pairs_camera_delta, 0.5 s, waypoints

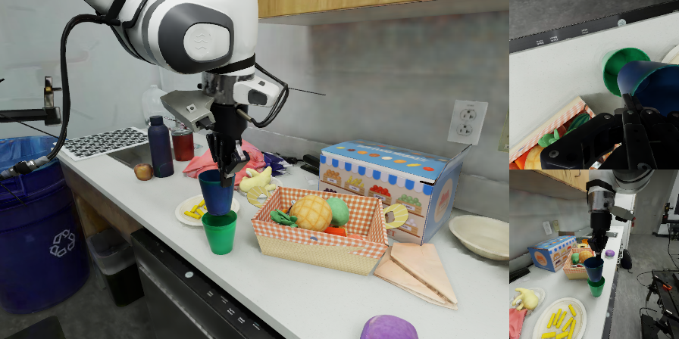R -58 21 605, -8 87 49, -54 -45 71, 3. Camera 432, -3 -92 -38

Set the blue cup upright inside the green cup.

position x=+0 y=+33 z=+7 rotation rx=+0.8 ry=+0.3 rz=-0.7 grip=-2
